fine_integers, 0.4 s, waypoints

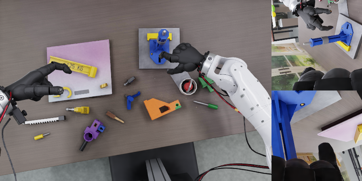R 513 -94 114, -25 78 -57, -95 -32 -2, 47, tips -1 -112 200, 6 -175 196, -3 -123 118, 10 -123 107, 23 -120 99. L 450 239 387, -28 -96 -6, 66 -15 -74, 74, tips -50 97 200, -41 186 201, -27 122 116, -12 121 111, 6 120 104. Camera 347 50 1167, 8 -1 -100, -16 -99 0
51253,-9385,11401,-19463,13712,9924,4663,-70,-11226,20006,611,-17485,19636,-252,-12262,11820,1008,-12296,10729,2350,-12033,9902,45042,23864,38730,10319,18199,-19110,7359,-5022,9723,19993,-4131,18633,20088,-2746,12229,11646,-1182,12062,11140,609,11954,10356

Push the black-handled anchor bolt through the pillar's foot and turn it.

49101,3920,4036,-21310,12993,9679,4874,-54,-11240,20001,623,-17468,19630,-254,-12263,11819,1008,-12296,10729,2353,-12031,9906,45048,23888,38743,10306,18204,-19112,7484,-5017,9725,19994,-4117,18618,20089,-2748,12231,11645,-1182,12062,11140,609,11954,10356
